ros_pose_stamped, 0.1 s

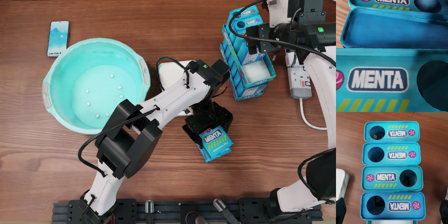R 449 -203 240, 57 16 -80, 27 -96 -1, 88. L 204 -75 90, -49 -30 -82, 52 -85 0, 80. Camera 25 43 903, 30 1 -95, -1 -100 -2
right_pose: {position: {x: 0.4494, y: -0.2026, z: 0.2401}, orientation: {x: -0.941, y: -0.127, z: -0.310, w: 0.046}}
right_gripper: {position: 0.0877}
left_pose: {position: {x: 0.2042, y: -0.0752, z: 0.0898}, orientation: {x: 0.918, y: 0.257, z: -0.290, w: 0.082}}
left_gripper: {position: 0.0797}

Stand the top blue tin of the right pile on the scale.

right_pose: {position: {x: 0.4494, y: -0.2024, z: 0.2401}, orientation: {x: -0.941, y: -0.127, z: -0.311, w: 0.045}}
right_gripper: {position: 0.0882}
left_pose: {position: {x: 0.2088, y: -0.0757, z: 0.1028}, orientation: {x: 0.923, y: 0.254, z: -0.274, w: 0.088}}
left_gripper: {position: 0.0384}
